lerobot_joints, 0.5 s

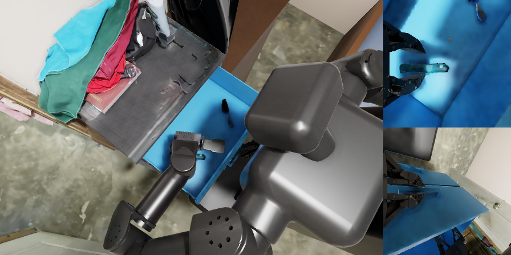R joints 65 -25 6 -119 62 -28 10, 49 -54 -136, 42 70 -58, 81 -1 58, 15. L joints -50 45 -96 -128 -44 30 -80, 239 81 -129, 1 -1 -100, -52 85 -1, 56. Camera 135 201 835, 16 -21 -96, -79 -61 0
{"right_j1.pos": 64.5, "right_j2.pos": -25.5, "right_j3.pos": 5.9, "right_j4.pos": -118.6, "right_j5.pos": 62.5, "right_j6.pos": -28.3, "right_j7.pos": 9.8, "right_grip.pos": 14, "left_j1.pos": -50.1, "left_j2.pos": 45.0, "left_j3.pos": -96.4, "left_j4.pos": -128.1, "left_j5.pos": -44.5, "left_j6.pos": 30.0, "left_j7.pos": -79.9, "left_grip.pos": 54}

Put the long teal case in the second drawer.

{"right_j1.pos": 64.7, "right_j2.pos": -25.5, "right_j3.pos": 5.8, "right_j4.pos": -118.5, "right_j5.pos": 62.6, "right_j6.pos": -28.1, "right_j7.pos": 10.2, "right_grip.pos": 4, "left_j1.pos": -49.6, "left_j2.pos": 46.4, "left_j3.pos": -96.6, "left_j4.pos": -127.1, "left_j5.pos": -44.0, "left_j6.pos": 28.6, "left_j7.pos": -78.3, "left_grip.pos": 54}
